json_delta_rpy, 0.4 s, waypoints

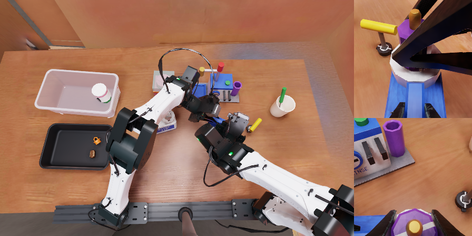R 295 -163 122, 74 -41 -54, -50 -87 -3, 28. L 319 -108 106, -37 -78 -50, -89 45 -3, 14. Camera 68 36 801, 35 0 -94, -3 -100 -1

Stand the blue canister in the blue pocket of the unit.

{"right": {"position": {"x": 0.1, "y": -6.6, "z": 3.2}, "rotation": {"roll": 0.2, "pitch": -2.8, "yaw": 4.7}, "grip": 0.00}, "left": {"position": {"x": 2.7, "y": -1.4, "z": -0.3}, "rotation": {"roll": 1.2, "pitch": 1.4, "yaw": 1.3}, "grip": 0.00}}
